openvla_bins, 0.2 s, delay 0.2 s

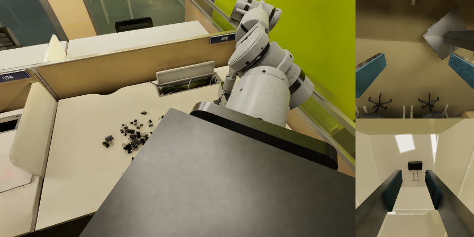R 266 -38 1051, 1 61 79, -6 -79 61, 34. L -549 477 228, 7 58 81, 93 -33 16, 94. Base. Head -63 52. Camera 861, -2 -61 -80

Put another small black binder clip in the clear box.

128 123 120 128 128 128 90 128 128 128 128 128 128 255 128 128 128 128 128
